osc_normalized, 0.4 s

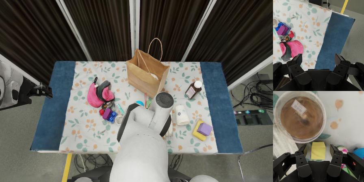R 374 -128 35, -1 1 -100, 43 90 1, 56. L 398 379 310, 0 0 -100, -27 96 0, 80. Camera 195 -40 882, 39 2 -92, 1 -100 -2

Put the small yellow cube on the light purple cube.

[0.002, -0.002, 0.000, 0.001, -0.010, 0.009, -0.32, 0.000, 0.000, 0.000, 0.000, 0.000, 0.000, -0.88]
